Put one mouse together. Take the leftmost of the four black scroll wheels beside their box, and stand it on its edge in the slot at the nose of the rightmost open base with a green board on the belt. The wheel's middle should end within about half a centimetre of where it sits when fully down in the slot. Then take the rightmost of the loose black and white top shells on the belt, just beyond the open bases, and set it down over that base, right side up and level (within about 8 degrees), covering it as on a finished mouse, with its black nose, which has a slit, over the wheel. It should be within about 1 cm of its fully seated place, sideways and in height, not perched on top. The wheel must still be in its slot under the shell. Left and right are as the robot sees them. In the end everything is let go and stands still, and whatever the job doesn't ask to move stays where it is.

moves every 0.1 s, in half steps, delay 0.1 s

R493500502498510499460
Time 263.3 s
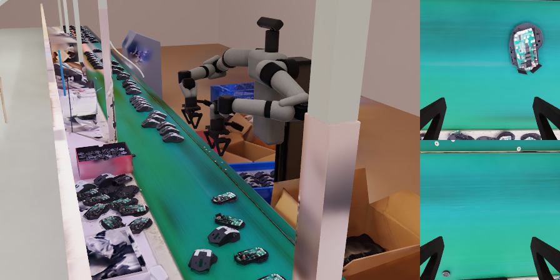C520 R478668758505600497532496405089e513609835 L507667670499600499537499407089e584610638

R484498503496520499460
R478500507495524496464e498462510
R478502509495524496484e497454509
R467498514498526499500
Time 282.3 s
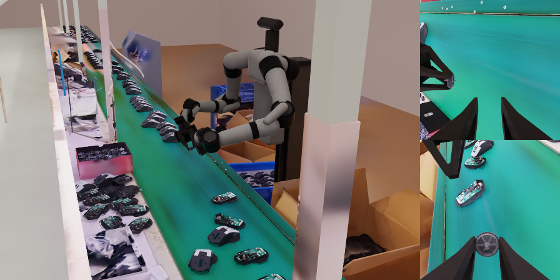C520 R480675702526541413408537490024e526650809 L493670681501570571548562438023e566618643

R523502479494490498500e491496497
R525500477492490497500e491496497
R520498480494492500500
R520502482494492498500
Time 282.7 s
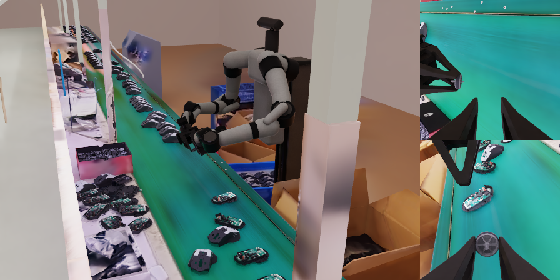C520 R483676698531538413408537483024e526650808 L493670681501570571548562438023e566618643

R520500480494492498500
R517500483494494498500
R516498485494494498500
R516500487496494499500
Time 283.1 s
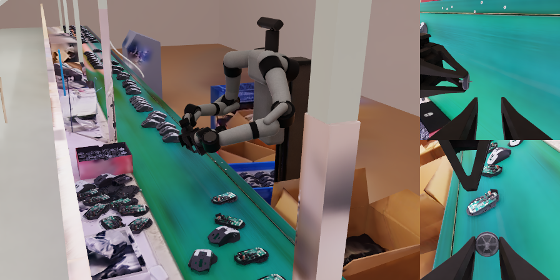C520 R486676695534534412409536479024e525651806 L493670681501570571548562438023e566618643

R517502487496494499500
R512500491496494499500
R512500491
R512500491498496499500
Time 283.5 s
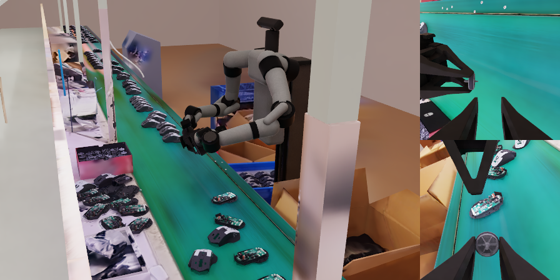C520 R488676693536533413410536476024e525651805 L493670681501570571548562438023e566618643

R512500490496494499500
R510502491496494499500
R512502491
R514498492497496497500
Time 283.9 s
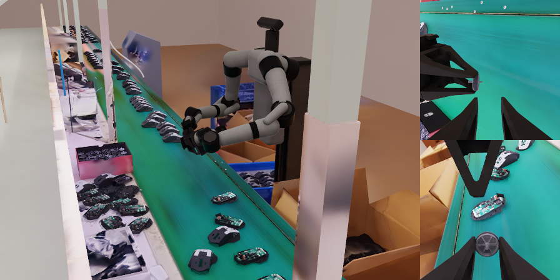C520 R489676691538531413410535474024e525651804 L493670681501570571548562438023e566618643

R512498491496496499500
R514502492496494499500
R514502492499494497500
R512502491499496497500
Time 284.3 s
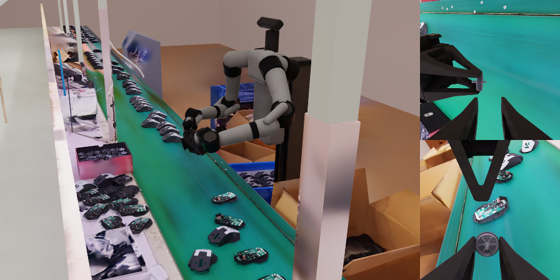C520 R490676690540529413411535471024e525652803 L493670681501570571548562438023e566618643

R512498491496496499500
R514502492496494499500
R513502494499494497500
R510502497
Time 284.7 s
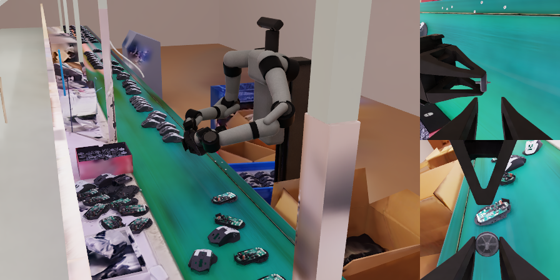C520 R491676688541528413411535469024e525652802 L493670681501570571548562438023e566618643

R505498498
R504500500
R506502500
R504502500
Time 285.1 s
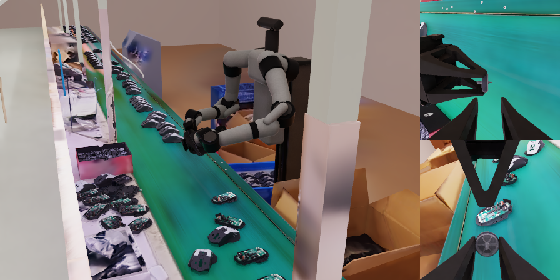C520 R492676688542527414412535468024e525652802 L493670681501570571548562438023e566618643

hold
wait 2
L498506510
L495512519
L496514522
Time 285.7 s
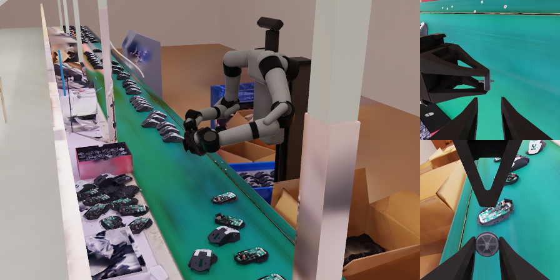C520 R492676688543527414412535468024e525652802 L492670681501570571547562438023e566619643

L498516516
L498514510
L498512510
L498510510
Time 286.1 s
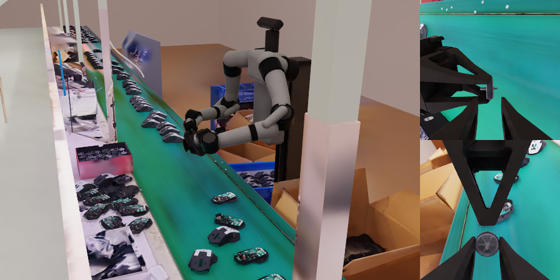C520 R492676688543527414412535468024e525652802 L492673685502570571547562437023e566621645

L499510508
L499510508
L499510508
L500508506
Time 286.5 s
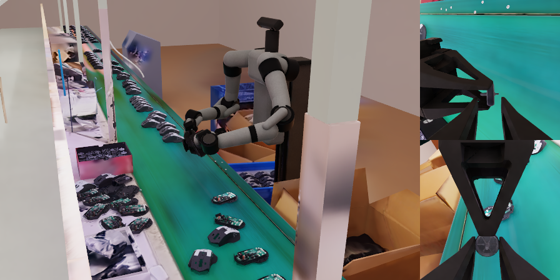C520 R492676688543527414412535468024e525652802 L492674686502570571547563437023e567623645

L499504504501498498483
L497502501501498498483
L498502499501498498494
hold
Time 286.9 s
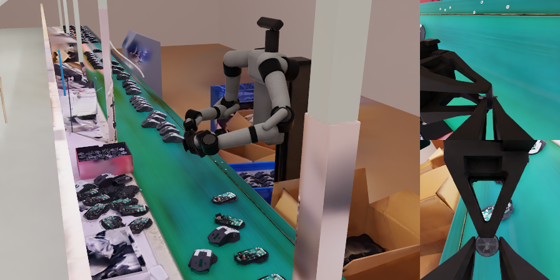C520 R492676688543527414412535468024e525652802 L492675687502570571547562437006e567624646

hold
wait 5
R502500501500500500514
R500498500500500500514
R500500500500500500510
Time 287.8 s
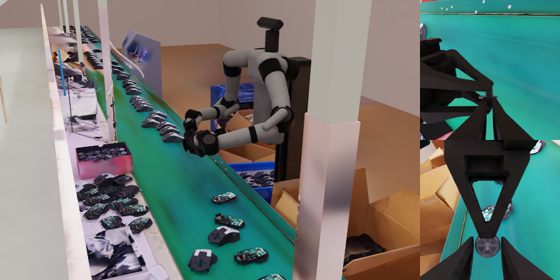C520 R492676688543528414412535468032e525652802 L492675687501570572547563438006e567624646

L503504497
L503504497
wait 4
R495496507 L502494490
R493494514 L503488480
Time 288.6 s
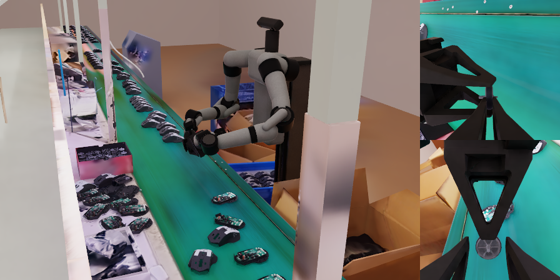C520 R492676688543528414412535468037e525652802 L492675687501569572548563438006e566624646

R494494515 L504488478
R494496517 L503490475496500500500
R495496519 L508494473493500502507
R492496523 L509494469491500501500
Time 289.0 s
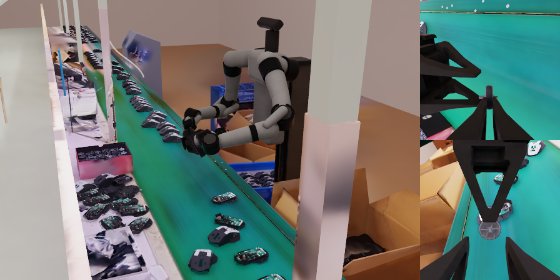C520 R491674690543527414412535467037e524651803 L492673683501570571549562438006e567621644

R494498521 L510496467489500500500
R494498521 L509494469491502501500
R498496516 L505492476493502502500
R498496518 L505498474489500500500
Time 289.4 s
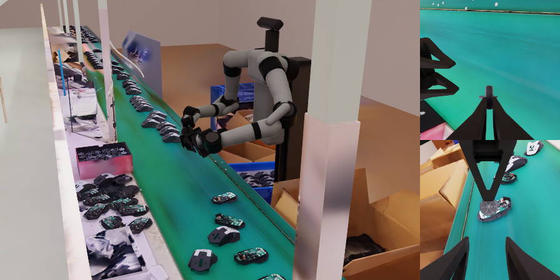C520 R489673694543527414412535467037e524650806 L494673678501574568549559436006e568618643

R495494524 L509504469485498499500
R492496527 L511506466483498500500
R493496525 L514510469484498498500
R495494526 L515510469486498497500
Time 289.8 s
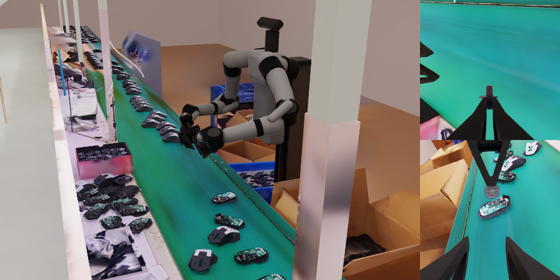C520 R487672698543527414412535468037e524649808 L495672672500579561549553431006e570616641

R494496521 L509506476488498498500
R497496520 L507508475487498500500
R496494522 L510512474485498499500
R495494526 L513516471486498497500
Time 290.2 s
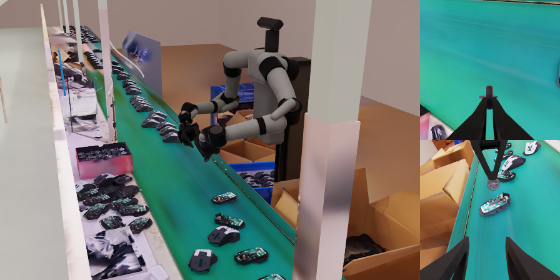C520 R485670703543527414412535468037e525648811 L498674667500584554550547427006e573614640

R495494526 L513514471486498497500
R495494526 L513512471485498499500
R497496520 L511510476487498500500
R497494520 L510514478488498498500
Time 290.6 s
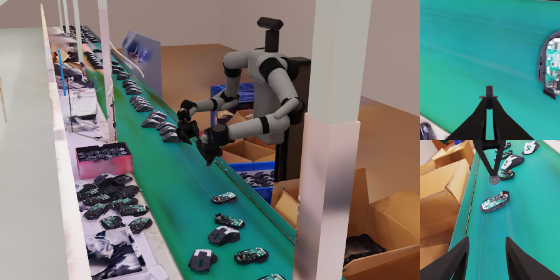C520 R483669707542528414412535468037e525647814 L500676662500589546551539424006e575614640

R498492523 L510516478486498497500
R495492526 L510516474485498499500
R497494526 L510516474485498499500
R495494526 L512518474485496499500
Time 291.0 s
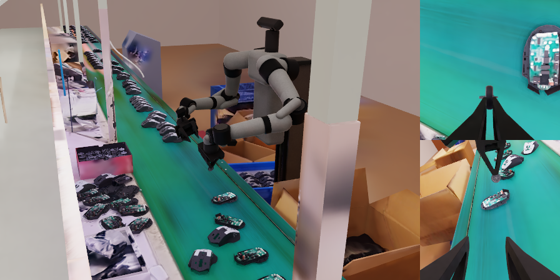C520 R482667712543527414412535468037e525645817 L502679657500593538553532421006e577614640

R498496518 L509512482489498500500
R498494516e498484518 L509514482490498498500
R497492520e496482522 L509518482489498500500
R493494525 L509520480487498500500
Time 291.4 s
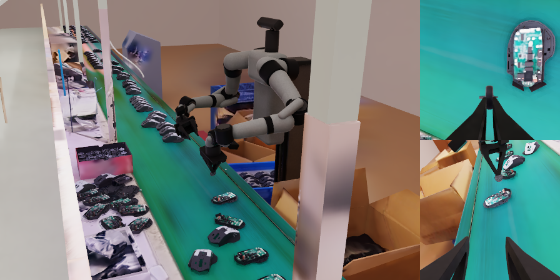C520 R482666716543527414413536467037e525643819 L503682653500596529553525419006e579615640

R492494523 L509522482487498500500
R498492518 L509522482487498500500
R501496515 L506516485489496500500
R500496513 L504516489492496499500
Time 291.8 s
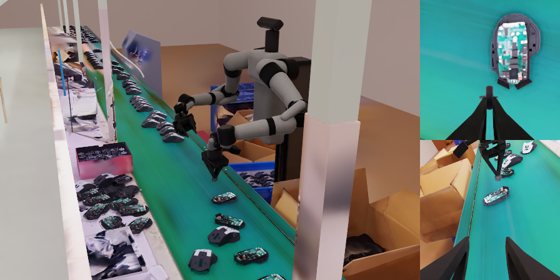C520 R479665719542527414412535468037e525641822 L505687649501598521555517418006e582617640

R500496513 L503518491492498499500
R500496513 L503518491491498501500
R501496509 L502516494491498501500
R502496507 L501516498493498502500
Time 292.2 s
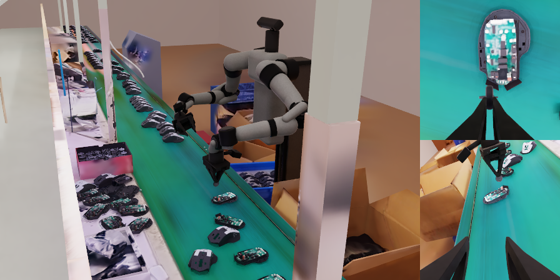C520 R479665721542527414412536468037e525641823 L506690647501599515556512418006e583618641

R501496509e495486513 L500514496494498500500
R501498509e495484513 L499512497496500500500
R497500508 L499510497494500500500
R496500505 L501512498
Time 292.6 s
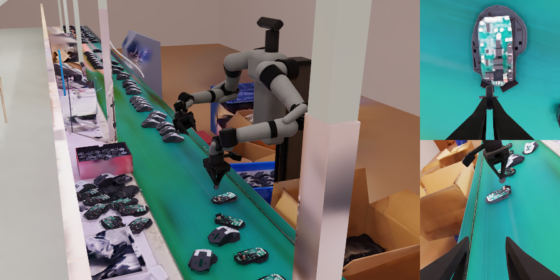C520 R480664723544527414413536467037e525639825 L507693646501599510556508417006e584620642

R496500505 L499510497496498500500
R496500505 L499510497496498500500
R496498505 L500510500496498500500
R496498505 L498508499493498502500
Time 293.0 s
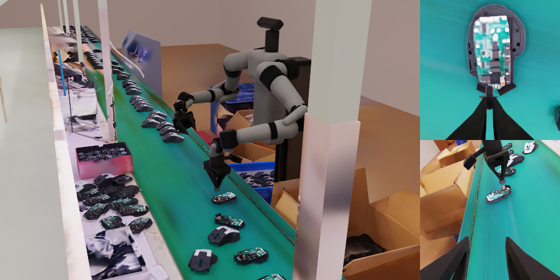C520 R479664723543527414413536467037e525639825 L507695645501600508556506418006e584621642

R496500505 L498508499493500502500
R498500506 L499510497494500500500
R498498506e496488511 L499510497
R498500506e496486511 L499508497494498500500
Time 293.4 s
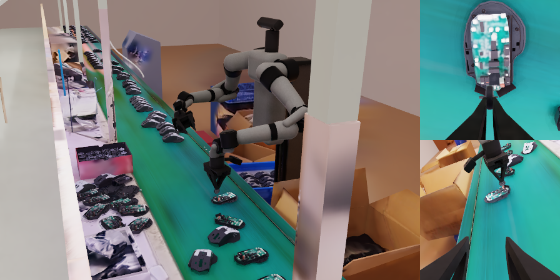C520 R479663724543527414412535467037e525638825 L507696645501600505556504417006e585622643

R496502505 L501510498494498500500
R496502505 L500510500494498500500
R497500503 L499506497
R497500503
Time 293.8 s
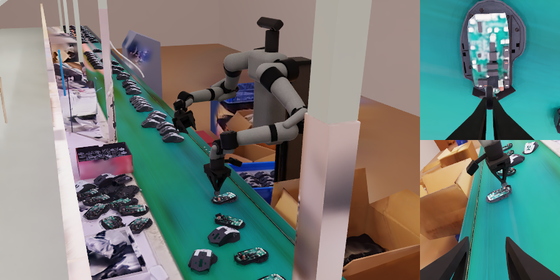C520 R479663725544527414413536467037e525637827 L507698645501600502557501418006e585624643

hold
hold
hold
hold
hold
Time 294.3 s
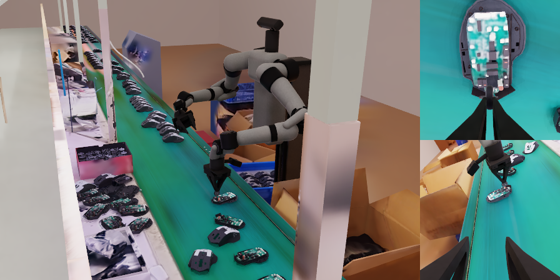C520 R479663725544527414413536467037e525637827 L507698645501600501557500418006e585624644

hold
hold
L500504500
L498508499
L498512499
